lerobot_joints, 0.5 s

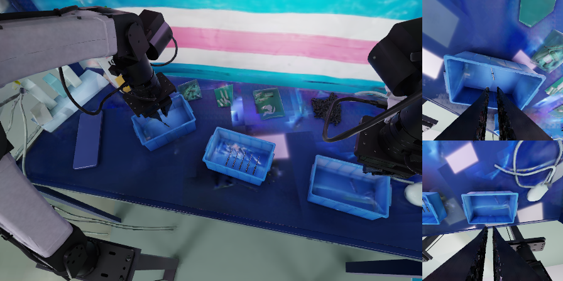R joints 26 90 74 -74 0 35, 242 -195 134, -1 -1 -100, -18 -98 1, 11. L joints -12 109 78 -59 0 -63, 338 236 57, 0 -1 -100, 76 -64 0, 16. Camera 48 -6 550, 43 19 -88, 20 -97 -11
{"right_j1.pos": 25.6, "right_j2.pos": 90.0, "right_j3.pos": 73.8, "right_j4.pos": -74.4, "right_j5.pos": 0.4, "right_j6.pos": 35.2, "right_grip.pos": 12, "left_j1.pos": -12.2, "left_j2.pos": 108.7, "left_j3.pos": 78.1, "left_j4.pos": -59.3, "left_j5.pos": 0.2, "left_j6.pos": -62.7, "left_grip.pos": 17}

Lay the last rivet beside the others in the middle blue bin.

{"right_j1.pos": 25.6, "right_j2.pos": 90.0, "right_j3.pos": 73.8, "right_j4.pos": -74.4, "right_j5.pos": 0.4, "right_j6.pos": 35.2, "right_grip.pos": 11, "left_j1.pos": -12.1, "left_j2.pos": 108.8, "left_j3.pos": 80.0, "left_j4.pos": -61.9, "left_j5.pos": 0.3, "left_j6.pos": -75.9, "left_grip.pos": 17}
